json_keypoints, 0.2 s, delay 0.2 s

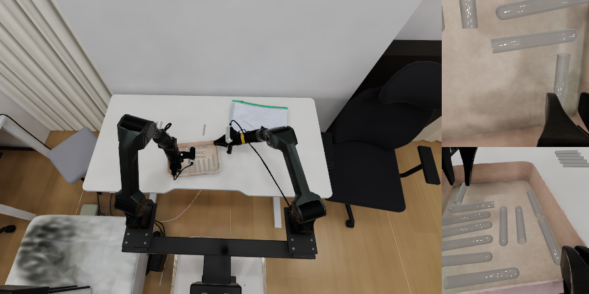R 392 35 54, -2 94 -35, 100 1 -1, 4. L 248 215 42, -10 -3 -99, -99 -8 10, 20. Camera -187 -24 1106, 47 3 -88, 4 -100 -1
{"right": {"points": [393.9, -77.7, 95.8, 379.9, 34.5, 53.8, 403.7, 34.8, 53.5]}, "left": {"points": [259.9, 218.7, 161.5, 228.0, 213.6, 44.3, 267.3, 216.8, 40.1]}}

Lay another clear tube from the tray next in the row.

{"right": {"points": [391.6, -78.4, 90.9, 378.1, 32.7, 46.0, 401.4, 32.9, 45.6]}, "left": {"points": [256.2, 217.1, 159.0, 224.8, 212.3, 41.8, 262.8, 215.1, 37.7]}}
